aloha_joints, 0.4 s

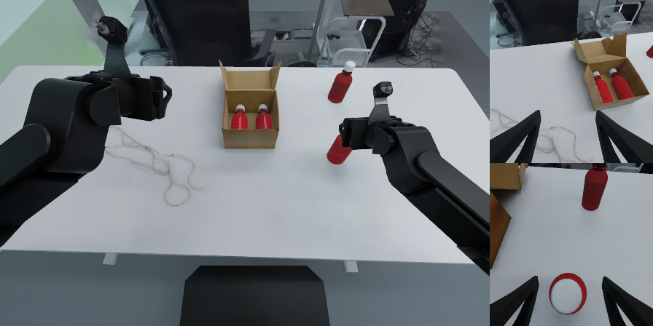R joints -15 37 36 -106 -35 -35 48, 573 -250 140, 75 4 -66, 5 -100 0, 68. L joints 29 -45 -43 126 38 43 -60, 551 208 284, 79 -17 -58, -21 -98 1, 60. Torso joints 43. Base. Camera 219 23 580, 50 2 -87, 0 -100 -2
[0.500, -0.794, -0.751, 2.208, 0.672, 0.757, -1.045, 0.60, -0.257, 0.650, 0.620, -1.854, -0.612, -0.606, 0.836, 0.68, 0.043, 0.000, 0.000, 0.000]

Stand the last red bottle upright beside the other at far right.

[0.500, -0.794, -0.751, 2.208, 0.672, 0.757, -1.045, 0.61, -0.262, 0.644, 0.623, -1.842, -0.614, -0.602, 0.834, 0.00, 0.043, 0.000, 0.000, 0.000]
